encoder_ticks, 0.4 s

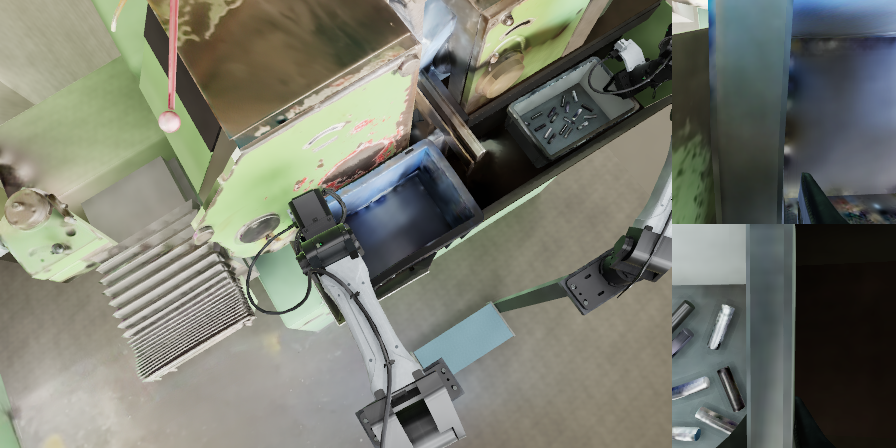R joints -53 161 117 -39 -22 -50, 364 -629 139, 38 12 -92, -1 -99 -14, 12. L joints -5 90 72 -60 -2 -4, 319 228 412, 20 1 -98, 0 -100 -2, 15. Camera 126 230 1274, 27 -5 -96, -52 -85 -10
1445,3878,3384,1609,1796,1483,12,1991,3068,2864,1362,2029,1997,15

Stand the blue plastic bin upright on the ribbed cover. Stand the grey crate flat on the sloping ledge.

1448,3878,3389,1609,1771,1491,0,1993,3030,2897,1354,2066,1989,0
